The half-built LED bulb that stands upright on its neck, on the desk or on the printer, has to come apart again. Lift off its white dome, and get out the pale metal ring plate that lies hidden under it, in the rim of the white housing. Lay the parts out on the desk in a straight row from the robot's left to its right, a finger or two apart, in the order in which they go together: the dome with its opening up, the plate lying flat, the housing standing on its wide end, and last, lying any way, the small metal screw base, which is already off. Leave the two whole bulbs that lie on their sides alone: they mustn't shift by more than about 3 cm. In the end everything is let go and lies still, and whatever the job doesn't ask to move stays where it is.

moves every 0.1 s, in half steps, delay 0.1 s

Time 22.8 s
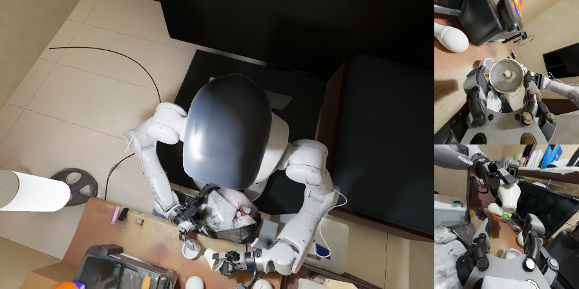C572 R486735222571475434430463439071e414727334 L498727208404527491472420553074e610724273

hold
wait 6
R509494490500500500491
R519490481500500500491
R533482467499500498495
R542478458
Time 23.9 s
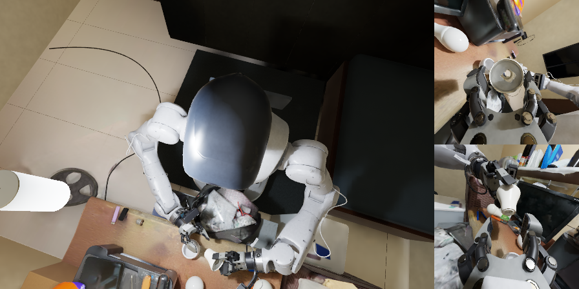C572 R490734218571475434430464439062e416729331 L498727208404527491472420553074e610724273

R540478463
R530480470
R516490484500500500460
R507496495500500500460
R502500499500498500465
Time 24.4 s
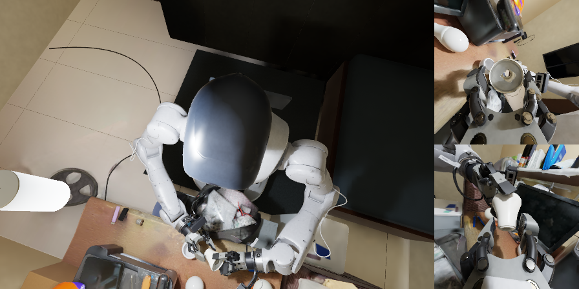C572 R496731212570474434430464439041e420731325 L498727208404527491472420553074e610724273

R502498499500498500475
R502498499500500500475 L500500500500500500521
R503500501500500500475 L501500502500500500521
L518496504500500500517
L537490504
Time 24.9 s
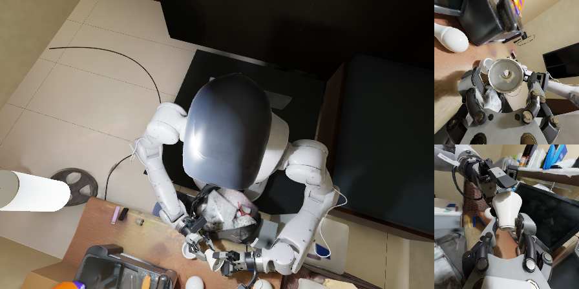C572 R496731212571475434430463439041e420731325 L500727209404527491473419553094e612723274

R487502507503500497490 L558484501497500497500
R474506511506500498490 L566478502492502494500
R466510512506502500490 L566478500492502494500
R450516515508502499490 L545480497487506492500
R438522522512502498490 L530480494483508489500
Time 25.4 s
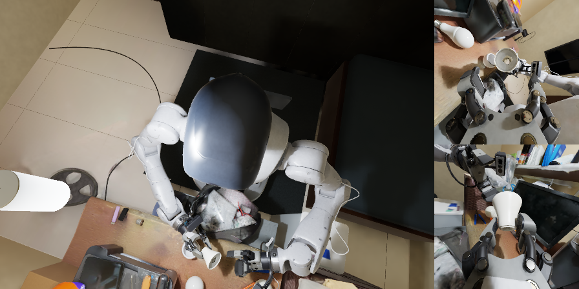C572 R490733215570477433429468437041e417729329 L513722210405530493472424559094e620718276

R429524523514502497490 L523476492481508488500
R455514516508500499490 L514482493487506492500
R452516515508502499490 L513484493487506492500
R441518520512502498490 L514484493482508491500
R430524524513502500490 L516478490480508490500
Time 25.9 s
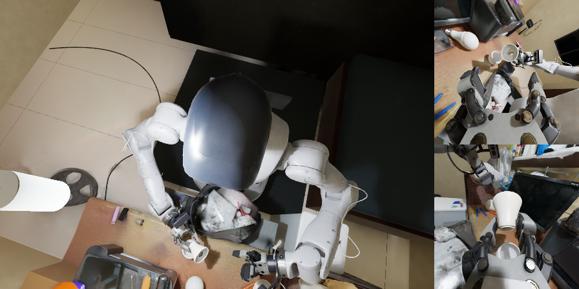C572 R476738219569482430428476435041e411724335 L518717209407537495471436571094e623713273

R451516517508502499490e485482524 L513484493487506492500
R448518516510502499490e487484524 L511484494487506492500
R440522521512502498490 L513482493484508491500
R428526523513504500490 L516478490480508490500
R448520516511502500490 L512484492485504493500
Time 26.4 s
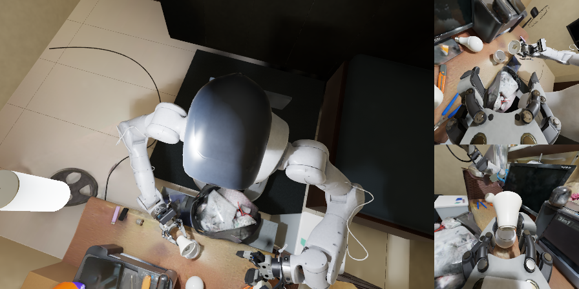C572 R462742224568487427426484434041e405718341 L521713208410544496471449581094e625709269

R448518516510502499490 L507488495492504494500
R439520519512502498490 L505490496492504496500
R428526523515502499490 L507490495492504496500
R448518516509502501490 L507494495494502496500
R450516515508502499490 L502494495
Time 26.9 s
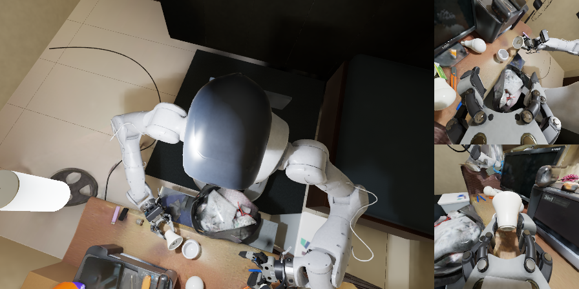C572 R449747229567493426426491434041e401712344 L523711207412547496472455585094e626707268

R451516517509502497490
R448518516509502501490
R458514513509502501490
R465510510506502500490
R477506506
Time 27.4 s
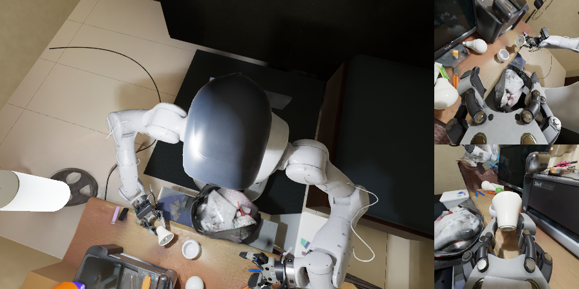C572 R439751232566498425425497434041e399708345 L523711207412547496472456585094e626707267

R480504505502500499490
R482504504
R482504504503500501490
R484502503
R484502503502502499490
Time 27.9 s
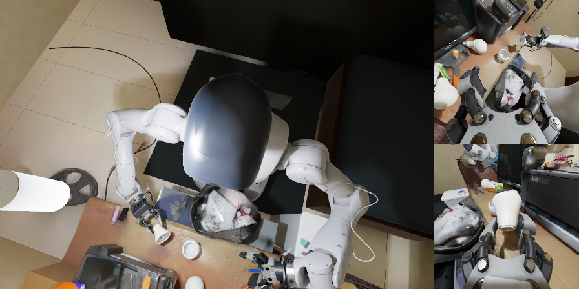C572 R436752234566499425425499434041e398707345 L523711207412547496472456585094e626707267

R484500503502502499490
R486502503
R488500502502500499490
R492500501
R496498499
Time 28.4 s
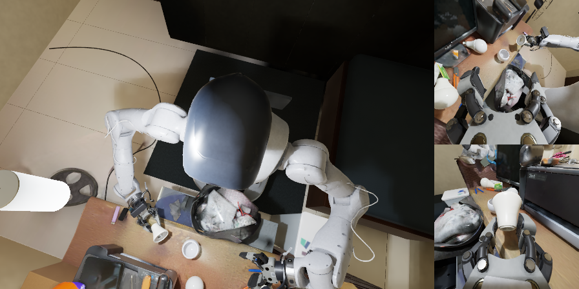C572 R434753234566500425425500434041e398706345 L523711207412547496472456585094e626707267

R497498499
R497496499
R497496499
R497496499
R497498499
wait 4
R499512498506500504490
R501526496510498509490
R504546494519496517490
R506566494525494523490
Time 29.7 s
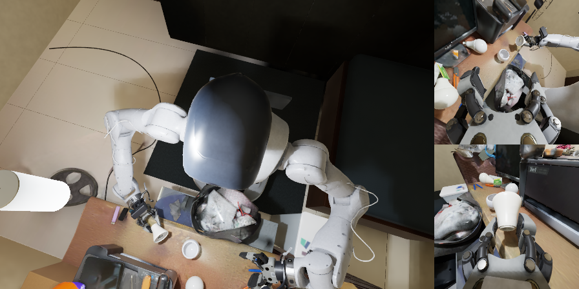C572 R433759234566511426425500433041e397706344 L523711207412547496472456585094e626707267

R510562492526492525490
R509556488526494525490
R511522488526492525490
R513496489526490525490
R510480486522490526490
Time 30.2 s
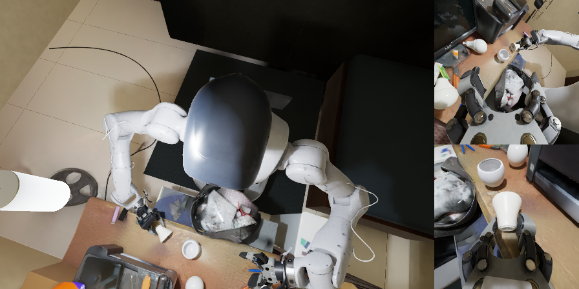C572 R435770232564544437430501429041e396705340 L523711207412547496472456585094e626707267

R510480486522488526490
R514482487523488528490
R514482485523488528490
R518482485522488526490
R519484483521488529490
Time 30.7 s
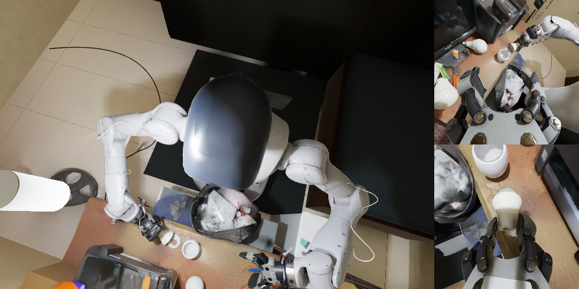C572 R436768229554572457437501423041e394704332 L523711207412547496472456585094e626707267

R521486482519486529490
R523488481518486528490
R523488481518486528490
R524488483518484528490
R524472483516484528490
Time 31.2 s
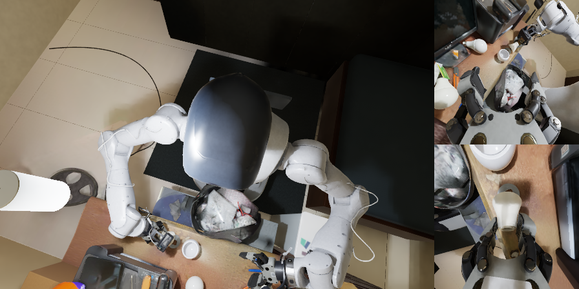C572 R439766227535591478446500416041e396706317 L523711207412547496472456585094e626707267

R522460484516482528490
R495462487510486522490e497462442
R471474491505492515490e483452470
R451484500505496513490
R460488501504498511490
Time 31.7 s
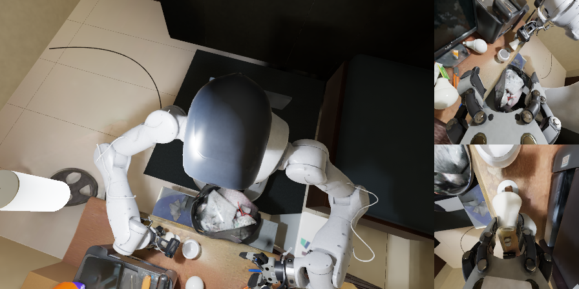C572 R437759225520598490455500411041e396701305 L523711207412547496472456585094e626707267

R471492502505500507490
R480496503504498505490e485464495
R480498503e484460497
R475498502
R482498502501502504490
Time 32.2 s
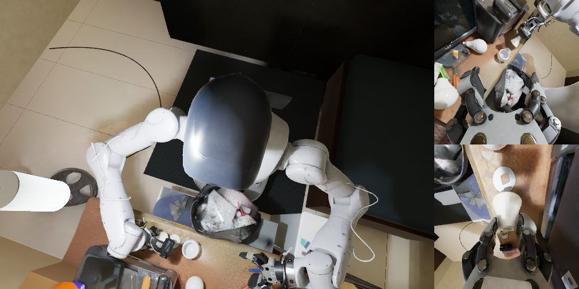C572 R431758225516598492456499410041e394694304 L523711207412547496472456585094e626707267

R487500505
R489500504e489468498
R486500503501498502490e488462496
R482498502
R492500501
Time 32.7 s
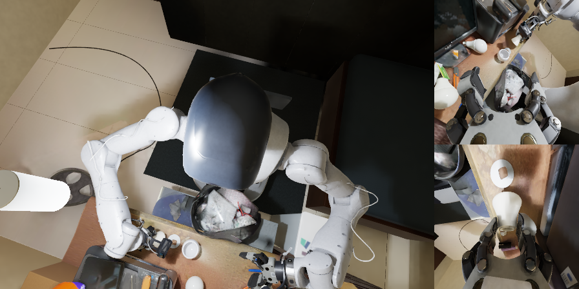C572 R428757225514599492456499410041e392690303 L523711207412547496472456585094e626707267

hold
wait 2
R499506503505500507490
R499508503507498513490
R502512499510494522490
R500516500512492530490e518478447
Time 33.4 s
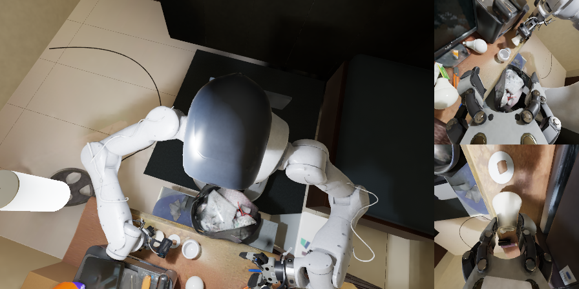C572 R427759226504600497457499410041e394689299 L523711207412547496472456585094e626707267

R504518499515492531490e523472439
R499516498514492535490
R501516497514490533490
R502516499514490533490
R497518497511494526490
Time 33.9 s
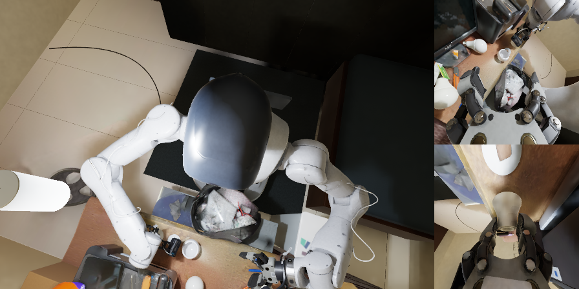C572 R427764227476597509463500407041e400683286 L523711207412547496472456585094e626707267

R499522496508494518490
R500528500503496509490e524484471
R503530501e516482480
R496514499501500504530
R497506503503500501530
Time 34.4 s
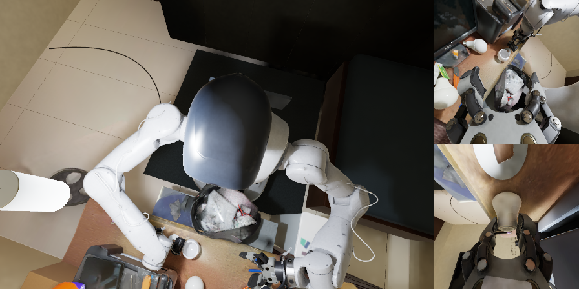C572 R427769226468594511466499406045e406677277 L523711207412547496472456585094e626707267

R499502504502500499524
R501500502500500500506e508466487
R504480501e510450486
R501456496
R500440500495500493496
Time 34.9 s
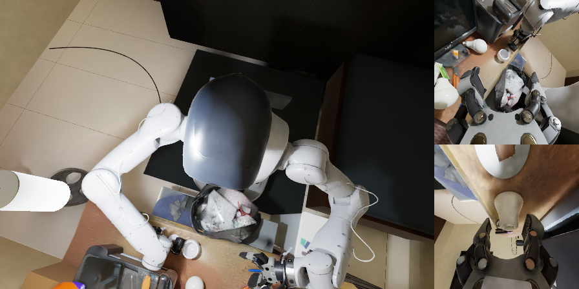C572 R427766226468594512465500406069e405671278 L523711207412547496472456585094e626707267

R494432508493502486500
R474460517487506475500e447454565
R462492524484506467500e439472585
R445510536487508469500
R449514537486508467500
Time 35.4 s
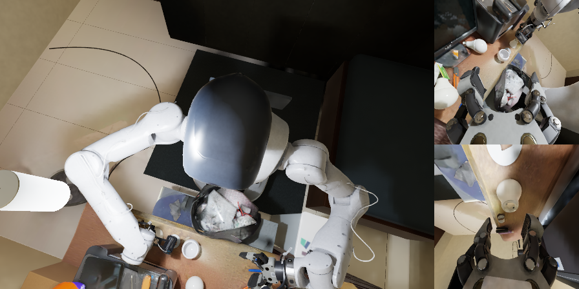C572 R422759230491600502463498407066e395665292 L523711207412547496472456585094e626707267

R454514537486508467500
R454514537486510465500
R455516535486510465500
R451516536486510467500
R451516534487510469500
